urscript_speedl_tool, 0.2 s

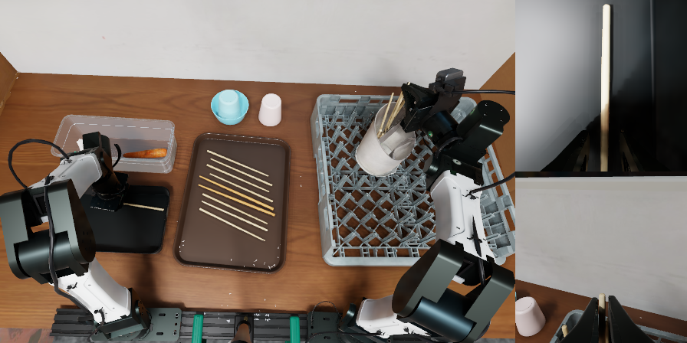R 346 542 464, -34 11 93, 94 4 34, 5. L -364 852 309, -13 99 1, 15 1 99, 19. Camera 869, 3 90 43, 100 -3 0

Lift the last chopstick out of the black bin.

speedl(in_tool([-0.059, 0.003, -0.008, 0.00, 0.02, -0.02]), a=5) # right
rq_move(255) # right
speedl(in_tool([0.000, -0.003, 0.000, 0.00, 0.00, 0.00]), a=5) # left
rq_move(201) # left
